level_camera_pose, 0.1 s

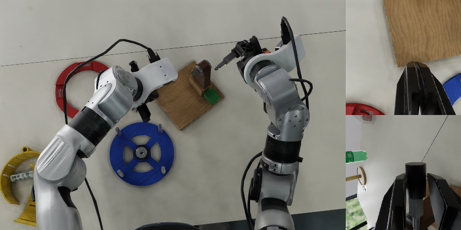R 137 781 343, -20 68 71, 42 71 -56, 20. L -35 877 280, 39 90 18, 44 -1 -90, 0. Camera 919, 0 97 26, 100 0 0
R534695336480568571542571444020 L491719320539590518544499410000

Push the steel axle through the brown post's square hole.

R535697338482568571539571442000 L493722321539590519544500410000
